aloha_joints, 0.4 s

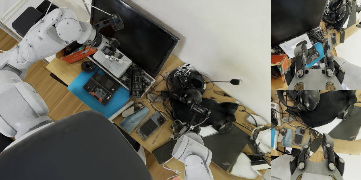R joints -37 -40 33 -126 -43 43 87, 390 -153 179, 42 10 -90, 34 -94 5, 35. L joints 94 -39 -110 -125 8 9 -78, 366 292 247, 43 -46 -78, -24 -89 39, 52. Camera 203 -11 1010, 14 16 -98, 75 -66 0
[1.640, -0.686, -1.928, -2.174, 0.145, 0.161, -1.367, 0.43, -0.639, -0.706, 0.581, -2.197, -0.758, 0.757, 1.524, 0.29]

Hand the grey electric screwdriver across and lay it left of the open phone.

[1.724, -0.613, -1.894, -2.142, -0.010, 0.194, -1.343, 0.42, -0.199, -0.792, 0.182, -2.097, -0.486, 0.861, 1.531, 0.28]
